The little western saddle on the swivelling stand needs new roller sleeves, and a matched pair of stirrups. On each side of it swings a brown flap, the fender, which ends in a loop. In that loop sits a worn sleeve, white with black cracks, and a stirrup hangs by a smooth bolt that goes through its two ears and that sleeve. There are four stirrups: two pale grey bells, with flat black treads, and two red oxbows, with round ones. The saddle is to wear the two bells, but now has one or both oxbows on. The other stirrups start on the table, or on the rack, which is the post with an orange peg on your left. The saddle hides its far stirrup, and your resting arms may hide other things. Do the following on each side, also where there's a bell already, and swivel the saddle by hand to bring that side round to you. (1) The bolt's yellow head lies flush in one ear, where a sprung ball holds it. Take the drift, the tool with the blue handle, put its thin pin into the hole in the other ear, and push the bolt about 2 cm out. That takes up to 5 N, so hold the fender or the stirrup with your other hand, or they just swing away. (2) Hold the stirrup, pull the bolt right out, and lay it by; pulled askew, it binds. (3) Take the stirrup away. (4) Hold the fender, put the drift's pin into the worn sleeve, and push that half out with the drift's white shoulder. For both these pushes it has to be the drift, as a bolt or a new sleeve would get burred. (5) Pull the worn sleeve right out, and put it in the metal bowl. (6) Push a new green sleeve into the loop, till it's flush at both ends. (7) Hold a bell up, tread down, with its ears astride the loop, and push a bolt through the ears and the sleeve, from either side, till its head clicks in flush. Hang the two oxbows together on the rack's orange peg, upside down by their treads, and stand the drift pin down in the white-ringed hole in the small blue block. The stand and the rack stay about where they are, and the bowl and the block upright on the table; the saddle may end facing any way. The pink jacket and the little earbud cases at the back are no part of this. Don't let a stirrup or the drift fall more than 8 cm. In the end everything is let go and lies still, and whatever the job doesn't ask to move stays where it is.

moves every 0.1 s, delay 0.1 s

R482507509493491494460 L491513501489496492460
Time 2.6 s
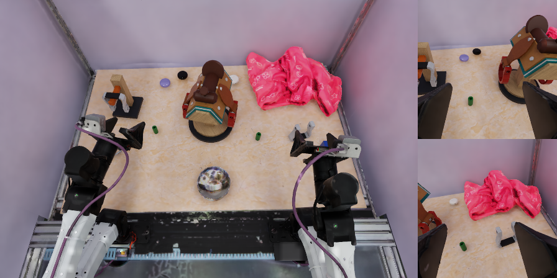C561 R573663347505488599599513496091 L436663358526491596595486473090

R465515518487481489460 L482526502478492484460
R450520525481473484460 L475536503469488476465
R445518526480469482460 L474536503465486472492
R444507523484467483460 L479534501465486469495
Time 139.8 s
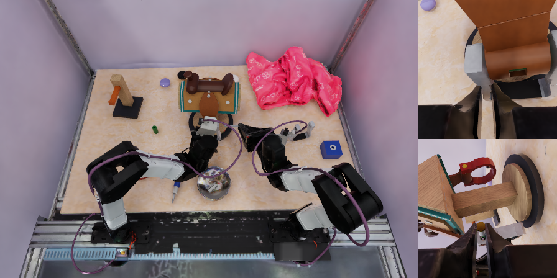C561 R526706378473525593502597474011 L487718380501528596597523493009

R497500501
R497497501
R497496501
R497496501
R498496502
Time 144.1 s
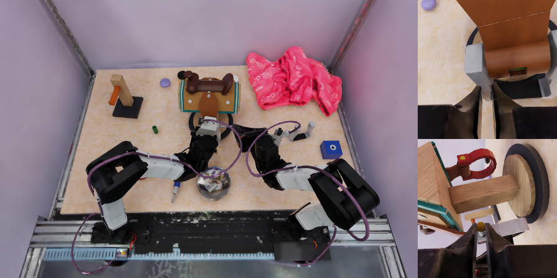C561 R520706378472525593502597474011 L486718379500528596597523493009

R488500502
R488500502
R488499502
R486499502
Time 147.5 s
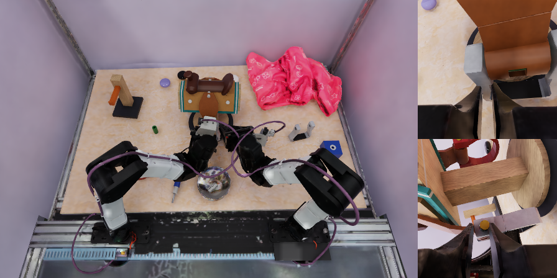C561 R508705379472525593501597474022 L486719380500528596597523493009

R515503501499500500500
R524503502500498501500
R530504505500490503500
R535506508500484505500
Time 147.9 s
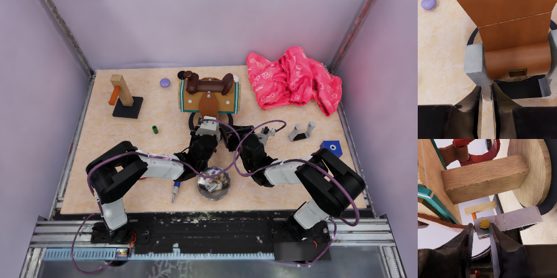C561 R510705379466524591499597475022 L486719380501528596597523493009

R524506506500487503485
R509505499499490501485
R494510493498493498490
R494514494496496497500
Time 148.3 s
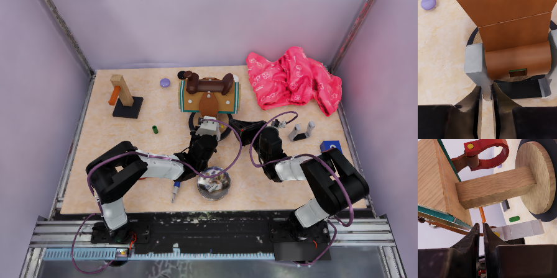C561 R516703382456519588496597477006 L486719380501528596597523493009

R498514498496500497500
R500514500496502497500
R502513502497504497500
R505512503497504497500
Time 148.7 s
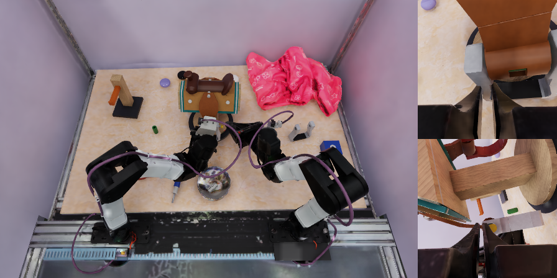C561 R513704380451520585498597476005 L486719380501528596597523493009

R507511505497505497500
R509510506497506497500
R510510506497506497500
R510510506497506497500
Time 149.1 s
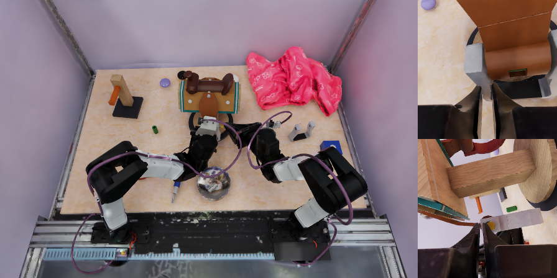C561 R512704380451520585498597476005 L486719380501528596597523493009

R509510506497505497500
R507510505497504497500
R505509503497503498500
R503506501498502498500
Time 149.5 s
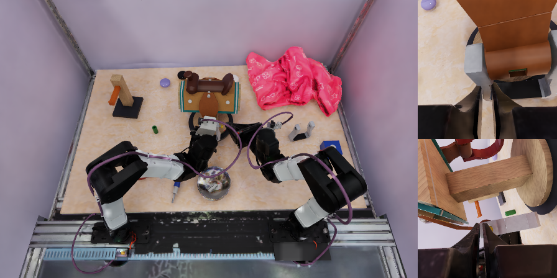C561 R514705380454521586498597475005 L486719380501528596597523493009

R502502501
hold
hold
R499497500
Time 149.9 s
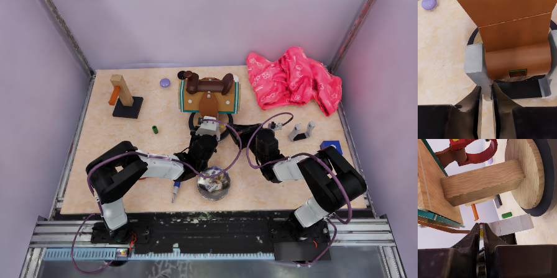C561 R514707381456524586500596473005 L486719380500528596597523493009

R499497500
R499497500
R499497500
R499497500
R499497500
R499497500
R500497500
R500497501
R500497501
R499497500
R499497500
R495497501
R491496501
R488496502
R486498501
R486502501499501500500 L500501501
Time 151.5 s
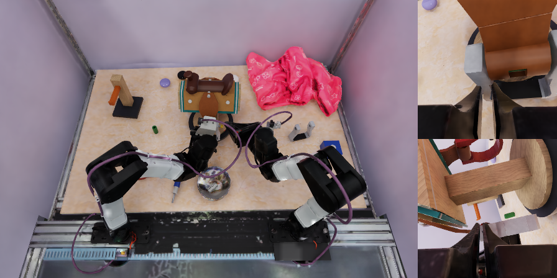C561 R512705381455522587499597475005 L486718380500528596597523493009

R487506501 L501501502
R491509501 L500501502
R495510500497501500500
R494510498497499500500 L504502500499502499491
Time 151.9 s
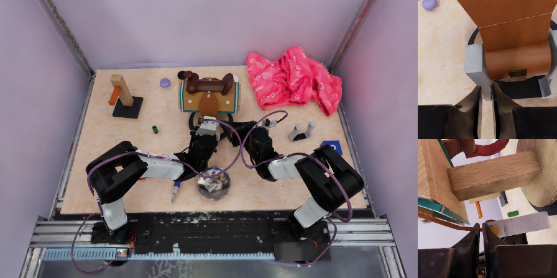C561 R509703381455520587499597477005 L486718380500528596597523493009

R489510495497496501500 L508503499499504499491
R485509492497493501500 L512504498498506498491
R481507489497491502500 L515505497497507498491
R479507487497489502500 L518505496497509497491
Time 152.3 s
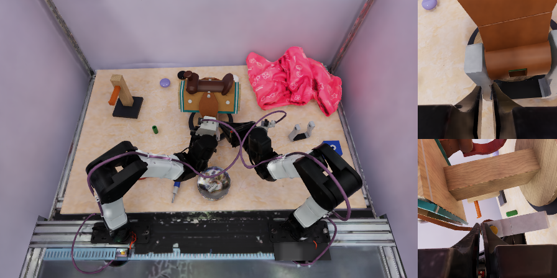C561 R508704381454521587500597476005 L486719380500528596597523493009

R475507485497487502500 L521506496496511497491
R475507485497487502500 L521506496497511497491
R476506485497488502500 L521505496497511496491
R477505485497488502500 L522505495497511496491
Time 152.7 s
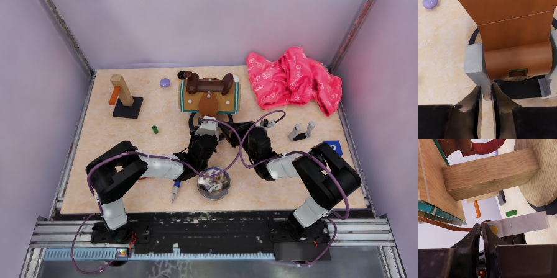C561 R507704382454521586500597476005 L485719380499529596597524494009

R478505485497488502500 L522504495497511496491
R489506489497492502500 L517503497498508497491
R500506492498497501500 L512501499499505497491
R512506494498502500500 L506500500500502498491
R522506494498506500500 L501499502501499499491
R526503484498511498500 L502499502
R528501474498516497500 L502499502
R530500469497520496500 L502499501
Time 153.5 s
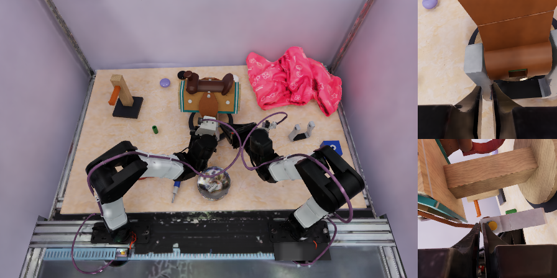C561 R509703379456520587499597477005 L485719380500529596597524493009

R530504466496522495500 L502500501
R530515479494520495500 L502500501
R529524491493517494500 L502500501
R525530500492513494500 L502500501
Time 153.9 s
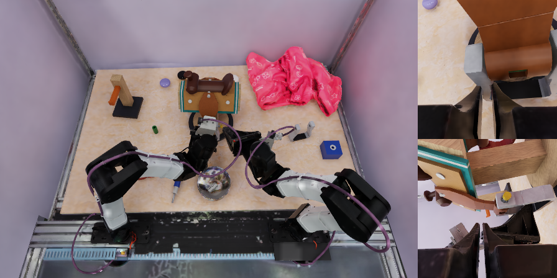C561 R512696370467516593495598481005 L485719380500529596597523493009

R521530500492509494500
R517527499493507495500
R515525498494506495500
R513521498495504496500
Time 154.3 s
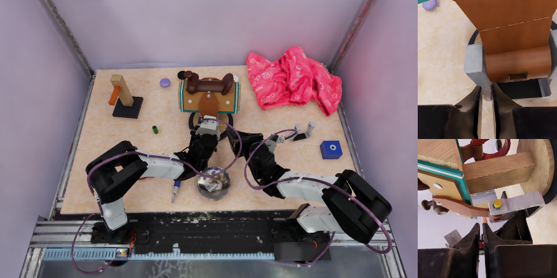C561 R515700370473521594497597477005 L486718380500528596597523493009

R509513499497503498500
R504506500
R502501501
hold
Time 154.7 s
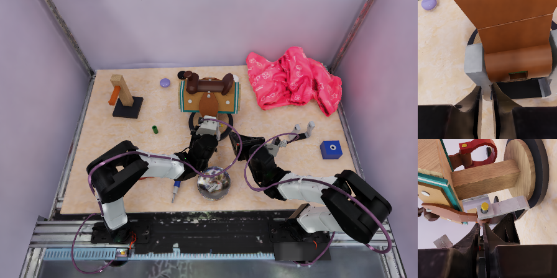C561 R517703369475524594499597474005 L486719380500528596597523493009

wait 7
R498498500
R500501508501496501500
R501503516501492502500
R501504522501488502500
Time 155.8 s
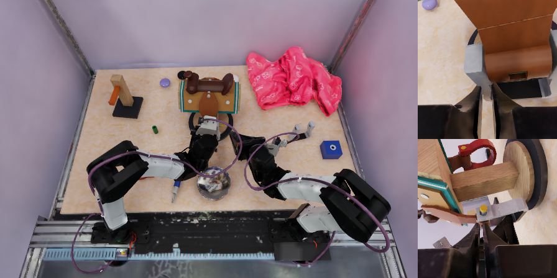C561 R519705372476525594498596473005 L486719380500528596597523494009

R496502522502485503500
R489495520504481504500
R486490522506480506500
R481481518508484505500
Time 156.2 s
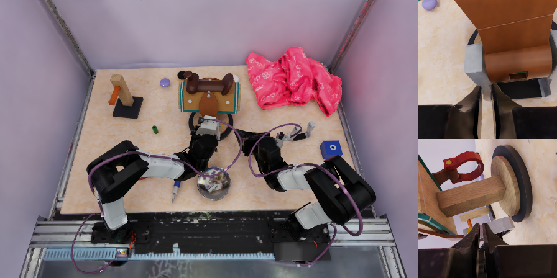C561 R523712377469531590500595468005 L486719380500528596597523494009

R475473512509487505500
R472471505509490504500
R473472505508493503500
R477477504507495502500
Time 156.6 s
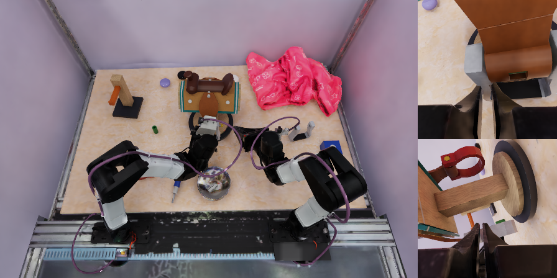C561 R521712380461528588499595469005 L486719380500528596597523494009

R482480505506496502500
R488483505506497501500
R490483506506498501500
R490482506506498501500
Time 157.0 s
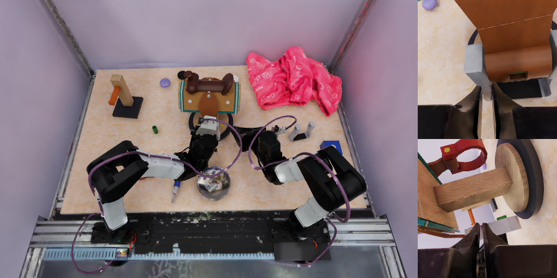C561 R518711380459527587499595470005 L486719380500528596597523494009

R490482506506498501500
R491484505505498501500
R493489502504499501500
R497495500
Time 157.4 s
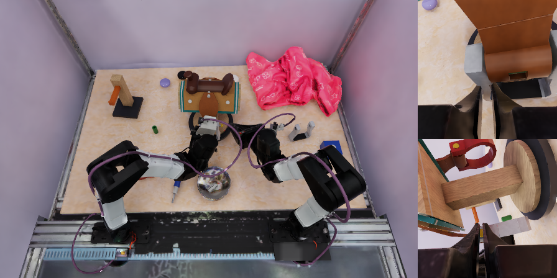C561 R516707382457523587499597474005 L486719380500528596597523494009

hold
hold
R502501501
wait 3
R496501500
R491501500
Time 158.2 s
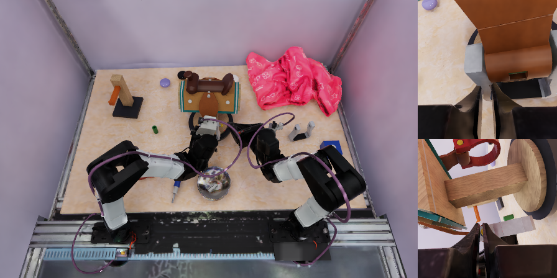C561 R515706382457522588499597475005 L486719380500528596597523494009

R486501499
R483500499499499500500
R484499500
R486499501 L500501499
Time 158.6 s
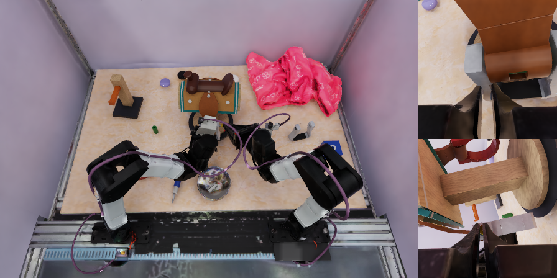C561 R511706381456522587500597476005 L486719380500528596597523494009

R490502501 L500501499
R495505500
R493505496497497501500 L504503498499503499491
R488505493496494502500 L508504497498505499491
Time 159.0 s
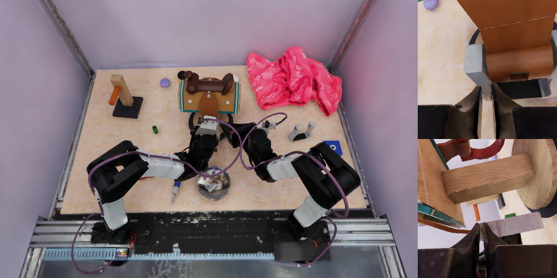C561 R509706382457521588500597477005 L486719380499528596597523495009

R483505490496491502500 L512505496498507498491
R478504487496489502500 L516506495497509498491
R474504484496486503500 L519506494496511497491
R471503482496484503500 L521506493496512497491
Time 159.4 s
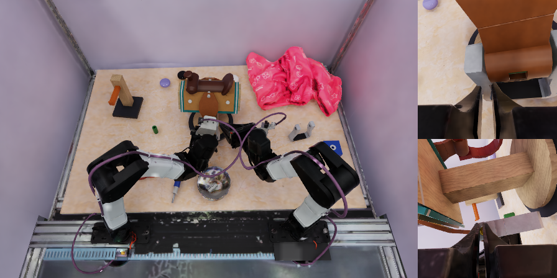C561 R508706381456522587500597476005 L486719380499528596597523494009

R474503483496485503500 L521506493496512497491
R474502483497485503500 L520506493496512497491
R475503482497486503500 L521506493496512497491
R475502482497486502500 L521506493496512498491
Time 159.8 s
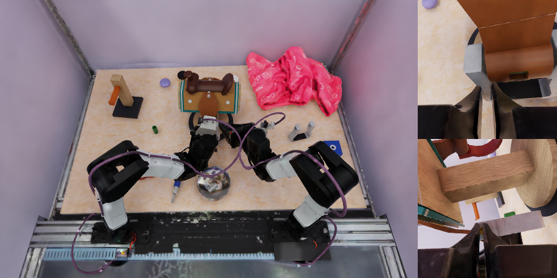C561 R508706382455521587499597476005 L486719380499528596597522494009

R487503486497490502500 L515504495498509499491
R499503490497495501500 L510502496499506499491
R509503492497499500500 L504501498500503500491
R520503493497504499500 L499500500501500501491
R524501482497509498500
R526500472497514497500
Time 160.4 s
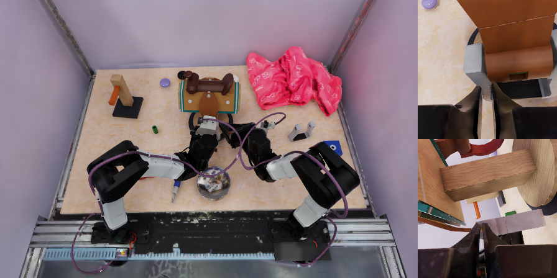C561 R509704380456520588499597477005 L486719380499528596597522494009

R526502465496518495500
R524505462494519495500
R522513475493516495500
R523521487492513495500
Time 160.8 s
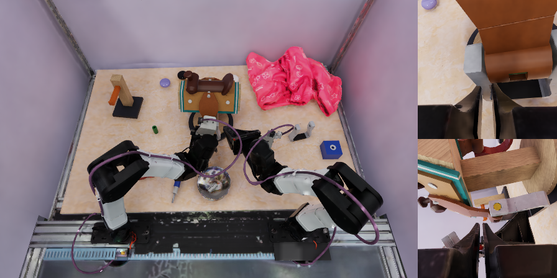C561 R512698371466517593496598480005 L486719380500528596597522494009

R520528496492509494500 L499501499
R514529495492505494500 L499501499
R511525495493503496500 L499502498
R509523494493502496500 L498502499
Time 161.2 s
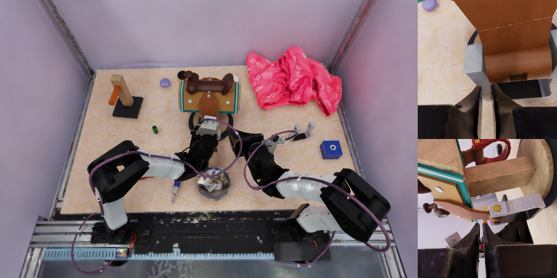C561 R515699370474519595496598479005 L486719380500527596597522494009

R507519495494501497500 L498502499
R505511497496501498500 L498502499
R502504499 L498502499
L498502499
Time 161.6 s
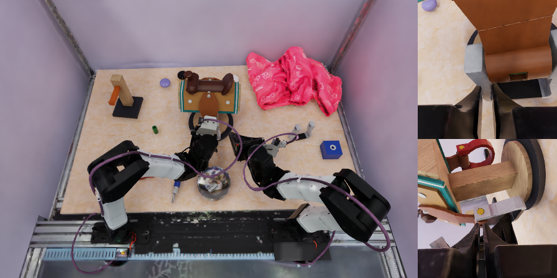C561 R517705369476526594500596473005 L486719380500527596597523494009

R500496500 L499501499
R500496500
R500497500
hold
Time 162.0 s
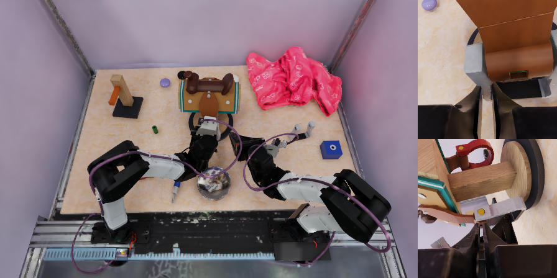C561 R517704369476526594499596473005 L486719380500527596597523494009

hold
hold
L499500499499500500521
L499500498499500500521
L499500498499500500519
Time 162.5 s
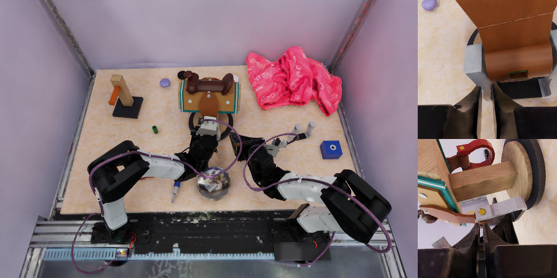C561 R517704369476526594499596473005 L486719380500527596597523494028

L499500497
L499495487
L498489478
L502479474497499497540
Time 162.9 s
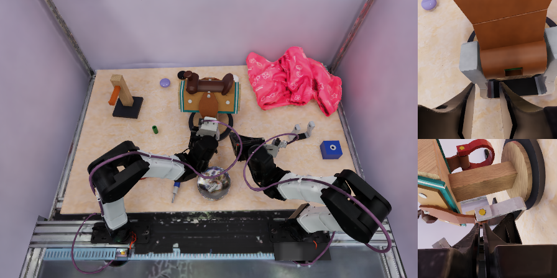C561 R517704369476526594499596473005 L487719377500528596597524493029

L506468475496498493540
L516455488489495484540
L527445499483493476522
L522457503485494480518
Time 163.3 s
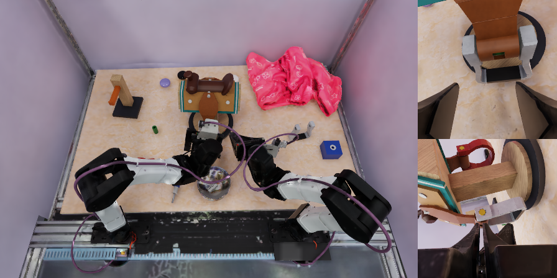C561 R517704369476526594499596473005 L491710372502531595599514493077

L508481498487497488507
L492508492489499499500
L491513494491500502500
L494506498494500501500
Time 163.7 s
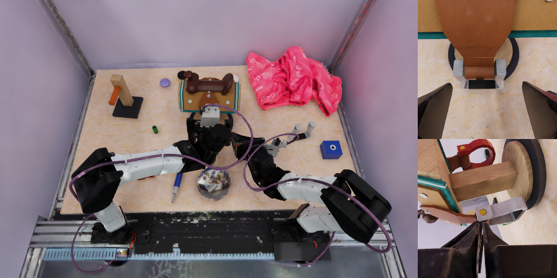C561 R517704369476525594499596474005 L496701373504538592600500496090

L496503500496500500500
L497500501
L499497502
L501494502
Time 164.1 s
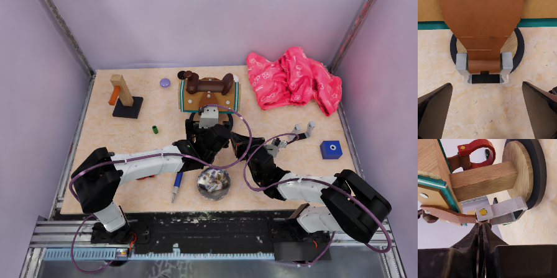C561 R517704369476525594499596474005 L495703372503543590600501496090

L502493502
L502493502
L501494501
L501495501
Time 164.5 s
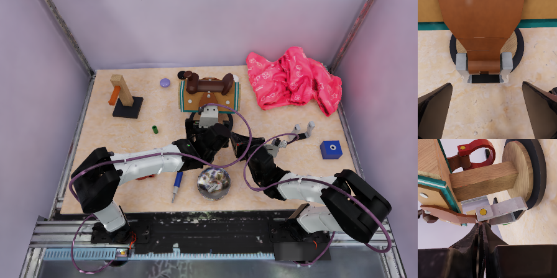C561 R517704369476525594499596474005 L495703372504543590600501496090

L501495501
L501496501
L500497501
hold
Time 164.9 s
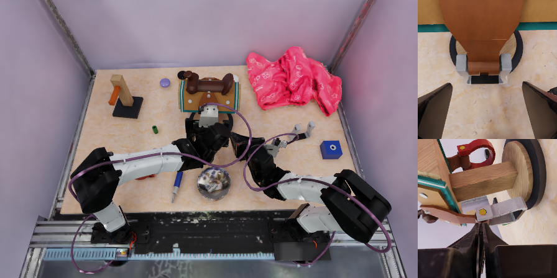C561 R517704369476525594499596474005 L495702372504542591600500496090

hold
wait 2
L500503506
L500506511500500500500
L500509516499500501500
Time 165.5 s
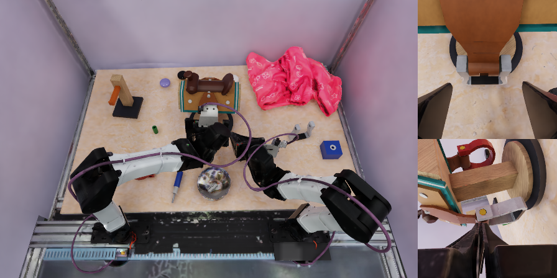C561 R517704369476525594499596474005 L495701373504541591600499497090

L501514517498501502500
L504518517497502503500
L505523516496503504500
L506521511496504504500
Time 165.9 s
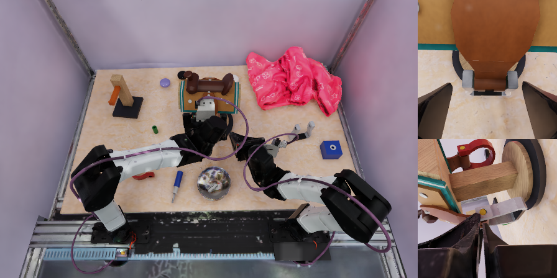C561 R517704369476525594499596474005 L493701378502541591600498499090

L506517506497504503500
L506513501498503503500
L506512500498503502500
L505513500498503503472
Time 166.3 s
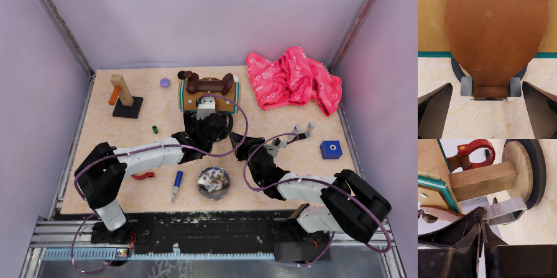C561 R517704369476525594499596474005 L494703380503542591600498498090

L505513500498502503472
L504513500498502503480
L502512500498501503490
L500512500498501503490
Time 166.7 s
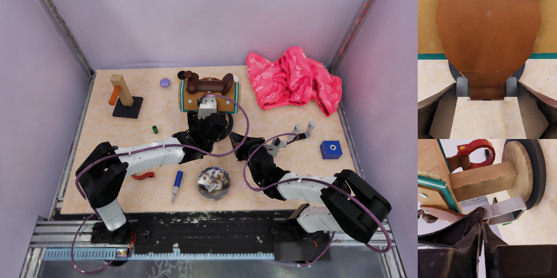C561 R517704369476525594499596474005 L495703381504542591600498496073

L500513500498501503490
L499513500498500503490
L499513500498500503490
L499513500498500503490
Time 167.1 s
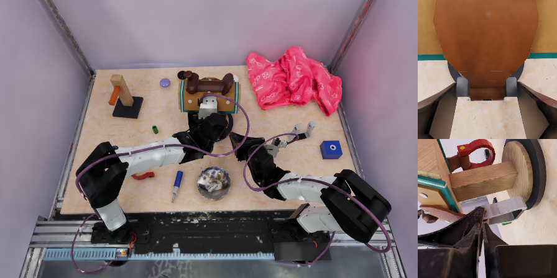C561 R517704369476525594499596474005 L495703381505542591600498495073

L498513500498500503490
L498513500498500503490
L498513500498500503490
L498513500498500503490
L498513500498500503490
L498513500498500503490
L498513500498500503490
R509496504500493488494 L498513499498500503518
R518493508499486475494 L498512499498500503518
R523489512499478465500 L498511498498500502515
R519483513499472461500 L497505497
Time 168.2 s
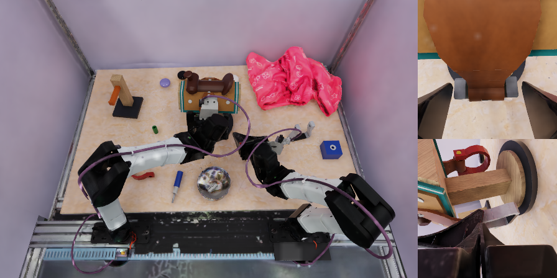C561 R525703372477530593515595473000 L496706381504544590600501495090

R509485511498465459500 L496494486
R506493507496462457500 L496488475
R507496506496459458500 L494483465
R507497507497458459500 L492478458
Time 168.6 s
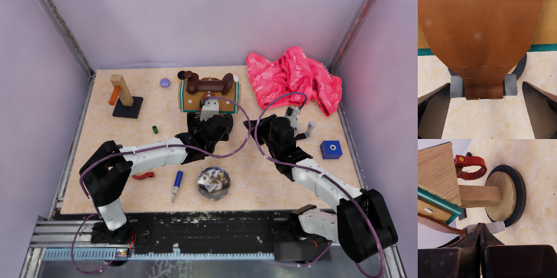C561 R531697380468540586556581483000 L496706378505544589600501494090

R507496508498455462500 L474483461494491496500
R506494509500454465500 L456494468487484494500
R505490511503452469500 L436509476479475490500
R505488513505451472500 L426517480474469487500
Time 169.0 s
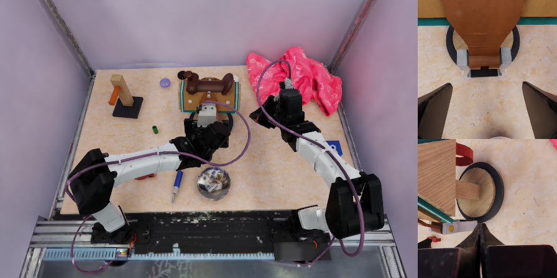C561 R535695387458554573581558504000 L493702370504549587600495498090

R503485515507450476500 L425521481471465483500
R502483517509449480500 L429521478471464480500
R499481520513448485500 L436519475472464478460
R497481521515448489500 L441517474473464477460
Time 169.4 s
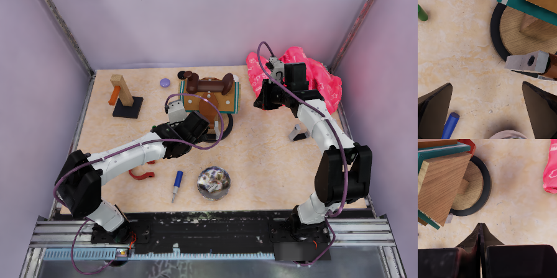C561 R538692398445562556583534543000 L472707369487569571593484533084

R493480523518449494500 L444518473474463477472
R490477524521450499500 L446520471474463478500
R485475526525453504500 L449521469474463478500
R481473528527455509500 L452520468475463478500
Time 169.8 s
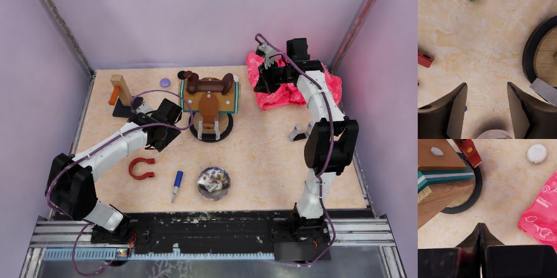C561 R537688412430560540558514581000 L455711369483586549569475568050

R483478513519467510500 L455518468476462478500
R487482498511478509500 L459517468477462477500
R492486483502488507500 L462515469478461477500
R494481484501493507500 L464515469478461477500
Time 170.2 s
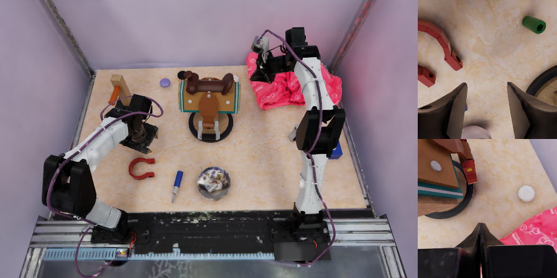C561 R534687421419551527530497595000 L436717366490597524527480594050

R495481488500495507500 L467515469478461477500
R496481489499496506500 L469517469478461477500
R497482490499497506500 L483515471481473482500
R498484494500498504500 L498510473485484488500
